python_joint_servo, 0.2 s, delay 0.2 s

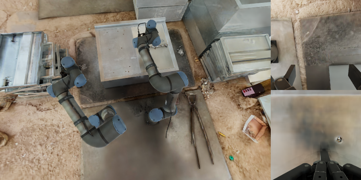R joints -78 -112 -70 -85 90 -83, 677 -270 289, 5 1 -100, 100 7 5, 1. L joints -60 -65 -105 -100 95 -60, 323 338 354, -5 7 -100, 100 -2 -5, 86. Camera -110 -13 1374, 30 -9 -95, -11 -99 5
right.servo_j([-1.356, -1.952, -1.222, -1.488, 1.578, -1.445])
right.gripper.move(0.001)
left.servo_j([-1.046, -1.139, -1.836, -1.742, 1.659, -1.040])
left.gripper.move(0.086)

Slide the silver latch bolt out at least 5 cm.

right.servo_j([-1.394, -1.955, -1.214, -1.490, 1.578, -1.483])
right.gripper.move(0.000)
